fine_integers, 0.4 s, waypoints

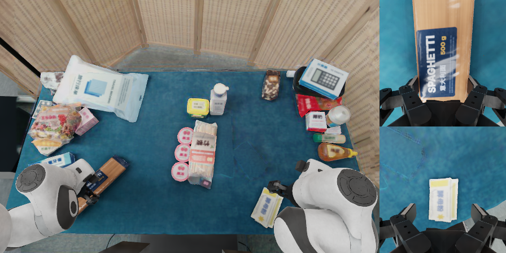R 301 -317 137, 0 0 -100, -41 -91 0, 85. L 286 379 26, 0 0 -100, -63 -78 0, 69. Camera 243 -10 879, 36 3 -93, 7 -100 0
30133,-31659,13691,30688,-6583,-57,8467,28619,37856,2631,-29598,10488,71,6881

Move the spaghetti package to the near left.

30113,-31647,13685,30660,-6645,-98,8465,28242,38006,1529,-29546,10580,-49,2924
